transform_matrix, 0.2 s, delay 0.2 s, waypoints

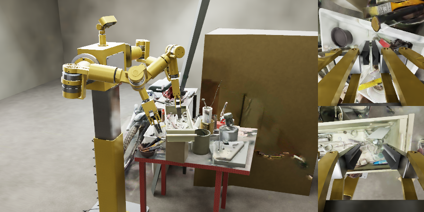R 497 -118 341, 14 4 -99, 28 -96 0, 47. L 296 99 113, 40 3 -92, -87 -31 -39, 5. Camera 934 -1679 985, -32 88 -34, 94 34 0
right matrix: 0.948 0.283 0.142 0.497 0.280 -0.959 0.043 -0.118 0.148 -0.001 -0.989 0.341; gripper: 0.047
left matrix: 0.298 -0.867 0.399 0.296 -0.950 -0.312 0.031 0.099 0.097 -0.388 -0.916 0.113; gripper: 0.005

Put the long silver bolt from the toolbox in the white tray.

right matrix: 0.929 0.335 0.159 0.504 0.331 -0.942 0.054 -0.069 0.168 0.003 -0.986 0.323; gripper: 0.040
left matrix: 0.305 -0.849 0.432 0.326 -0.948 -0.314 0.054 0.113 0.090 -0.426 -0.900 0.067; gripper: 0.000
